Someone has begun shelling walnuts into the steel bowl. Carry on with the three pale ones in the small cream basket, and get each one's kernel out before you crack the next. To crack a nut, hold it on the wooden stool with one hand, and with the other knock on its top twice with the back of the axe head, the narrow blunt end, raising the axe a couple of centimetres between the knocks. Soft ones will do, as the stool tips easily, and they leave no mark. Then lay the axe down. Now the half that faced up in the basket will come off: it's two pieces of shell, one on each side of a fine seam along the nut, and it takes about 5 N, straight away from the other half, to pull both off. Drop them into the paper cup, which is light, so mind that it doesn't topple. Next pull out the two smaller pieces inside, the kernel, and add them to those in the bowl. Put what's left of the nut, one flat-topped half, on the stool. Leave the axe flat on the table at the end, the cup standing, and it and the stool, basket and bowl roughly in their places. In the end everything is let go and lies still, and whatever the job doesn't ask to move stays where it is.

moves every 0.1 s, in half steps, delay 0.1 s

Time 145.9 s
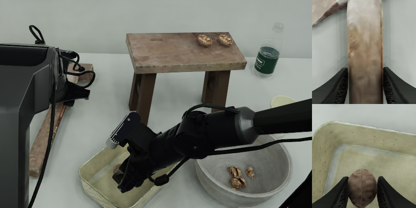C542 R502658381452584525548501588031 L463672437505589544599500490038

R526402505500506500490 L501344524528500499490
R533406508500508500490 L500324536536498500490
R525440507500506500490 L498352540534498502490
R535420508500508500490 L500338532532498500490
R523436507500508502490 L500360534530498499490
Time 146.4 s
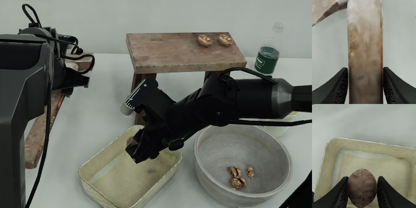C542 R508641382453584527551501586031 L464658434506589545599499489038

R535414508500510502490 L500336532534498500490
R525434507500508502490 L500350538536498500490
R537414510500510500490 L500326534538496500490
R527436507500508500490 L498346536536496500490
R539416508500510500490 L501326530536498500490
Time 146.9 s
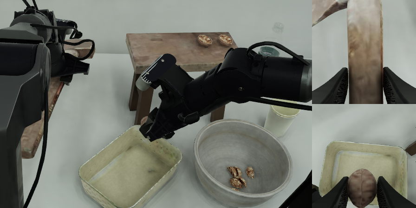C542 R513629384454584529555501584031 L464647432506588547599499489038

R527438507500506500490 L500346532536498500490
R519458506 L500368532534498502490
R508478503 L500386534532498502490
R504488500 L500398536530498501490
R502488500 L502400536530498499490
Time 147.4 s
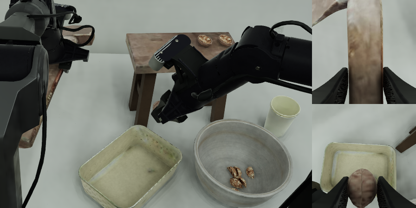C542 R517621385455584530557501582031 L463639432506587548599499489038

R502488500 L502398538532498500490
R502490500 L502410532530498499490
R502492500 L501434524522498498490
R502494500 L500466516512498499490
L501494506
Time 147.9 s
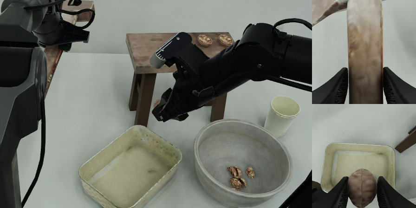C542 R517620385455584531558501582031 L463627436505580560600501490038

L502506500
L502508500
L502508500
R501498530500504502490 L500500500503504506490
R501498561500508502490 L498492500509508511490
R501500579500508500490 L498486500512512517490
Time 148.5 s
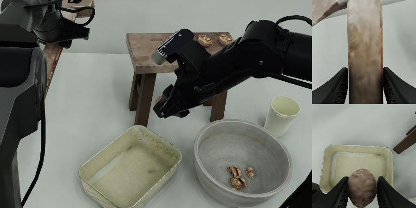C542 R517618387454583532559501581031 L463626437505579561600501491038

R501510585500508498490 L500476498514514520490
R501514583498506496490 L500468500516514522490
R501514583498506498490 L502468500518514522490
R501512583498506498490 L502468500518516522490
R501512583500508498490 L502468500517516524490
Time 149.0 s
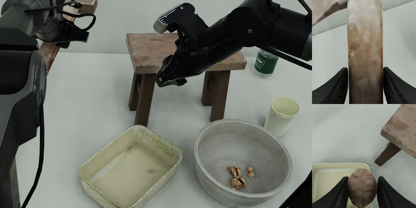C542 R518617407456582536565502576031 L462622436501573568598514484038

R501512581500508498490 L502468500515516524490
R501512581498508498490 L504466500517514524490
R501512583498508498490 L504466500517514524490
R501514581498506498490 L504466500518514522490
R501524579496506496490 L506460499519518526490
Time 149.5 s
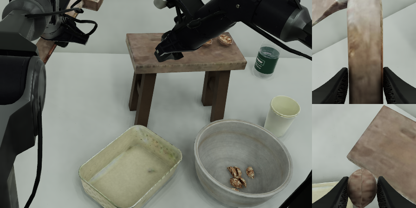C542 R518617424458582539570501572031 L463619436498568573594526478038

R502534575496506496490 L508456499523520529490
R501546546494504495490 L508452497525520531490
R500550520494500495490 L508450499526520533490
R496544504 L510450499526520533490
R494538499 L510452499526522533490
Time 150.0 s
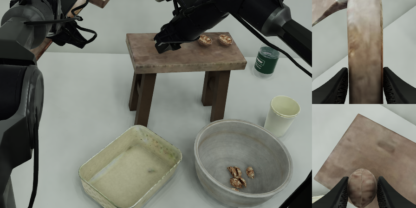C542 R519622435461583540573502569031 L464613435497559581586543472038

R494528499 L512452497524522533490
R494518499 L512454497526520533490
R494508501502498500518 L515454496526520533490
R494504501502498500518 L515454496526520533490
R494504499502498500511 L517454496526520535490
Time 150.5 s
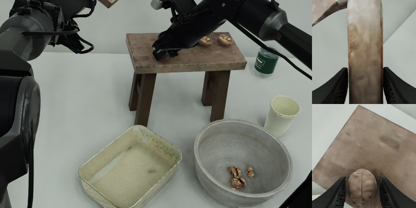C542 R519625435462584538572502569042 L465607433497548588571562468038

R494504499 L517454496526522535490
R496500498511498509500 L519456496526522533490
R500492496522500521500 L521456494526522533490
R500488498529500527500 L521458494526522533490
R496482500535500532500 L521460492526522533490
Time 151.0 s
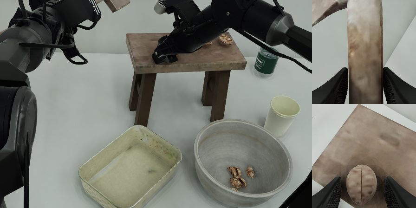C542 R520626434457579543572501569047 L467603431500537593552579469038

R496484500534500534500 L521464492526522533490
R496488500534500534500 L519466490526520533490
R498490498534500534500 L521466488526520533490
R498490498534500534500 L519466488526520533490
R500490498533500532500 L520468486527520531490
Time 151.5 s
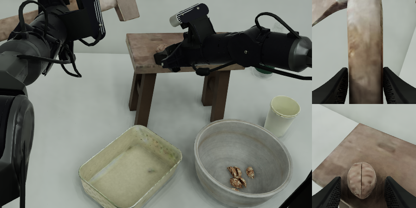C542 R520625434441553561572501569047 L471600428507525597528592474038

R500490498529500527500 L522470486525518527490
R498490498524498523500 L519472488522516523490
R496492496522498519500 L519474490518514518490
R496494496520498518500 L517474490518512518490
R498498496518498518500 L517476488518512516490
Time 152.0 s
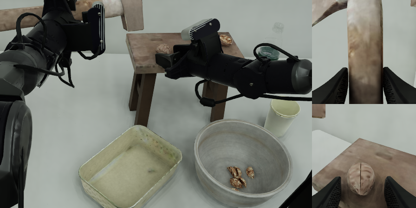C542 R521624434435533568572501569047 L474599426513518597513597480038

R498502498516498516500 L517476490518512516490
R498508498509498509500 L513478493515510510490
R498512498 L508478497511506505490
R498512498 L506480499510504503490
R498514498 L504480498508504501490
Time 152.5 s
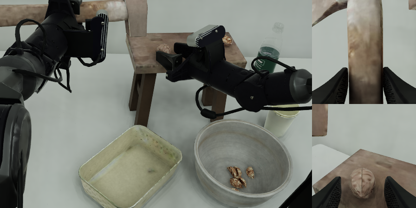C542 R521622433432521570572501569047 L476598424517515597505599484038

R498514498 L504482498508504501490
R498514500 L504482500508502501490
R498512500 L504484500506502499490
R498508500 L502488500
L500492500
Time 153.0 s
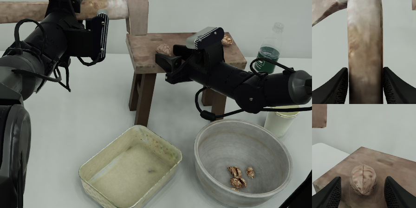C542 R520624433432522570571501570047 L477597424518512598504599487038

L500496500
hold
hold
hold
R500504502 L521504510
R498506502 L542510521
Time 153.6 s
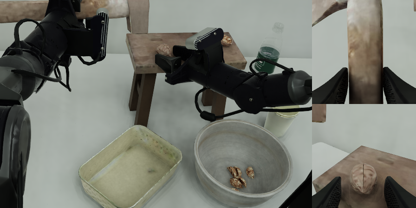C542 R520624433432522570571501570047 L477596424518512598505599487038

R498504502 L536510518
R498504502 L538520522
R498504504 L536526522
R498504504 L538526522
R498504502 L528522515
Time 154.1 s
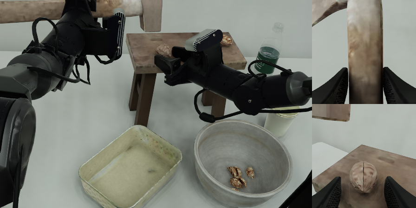C542 R520625433431522570571501570047 L484597427518510598505599489038

R498504502 L524518515
R498504502 L523514513
R498504502 L525512513
R498504502 L525512513
R500504502 L523512513
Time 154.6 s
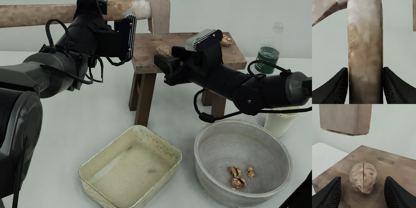C542 R520625433431521570571501570047 L488599429518512598506599487038

R500504502 L523510511
R500504500 L523510511
R500504500 L519506508
R500504500498500498472 L513506506
R500504500498500500472 L511504505
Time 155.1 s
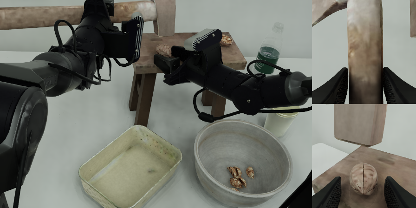C542 R520625434431521570571501570041 L491601430518513598506599486038

R500504498498500500485 L509502505
R500502498498500500490 L510502503
R500502498498500500490 L510502503
R500504498498500500490 L508502503
L506502503
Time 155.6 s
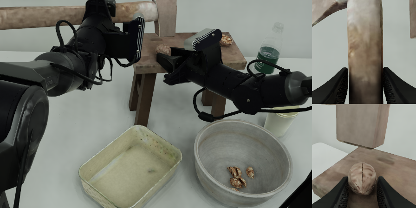C542 R520625434432521570571501570030 L492601431518512598505599487038

hold
hold
hold
hold
L500514496
L501528492
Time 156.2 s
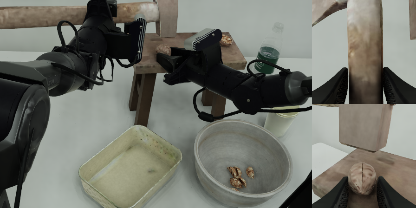C542 R520625434432521570571501570030 L492601431519512598504599487038

L499558492
L499586494
L499576494
L499550494
L499536494496500504490
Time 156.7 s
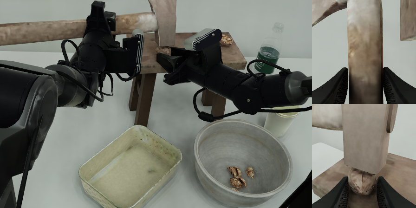C542 R520625434432521570571501570030 L492608431518508598507599491038

L499506494493500505490
L501476494491500505490
L501452494491502505490
L501430492494502503490
L499442494
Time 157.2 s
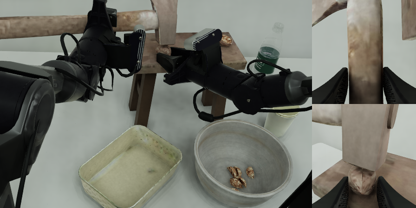C542 R520625434432521570572501570030 L492604431518511598504599488038

L497466494
L499522494
L499564494
L499590494
L498602496494500499490
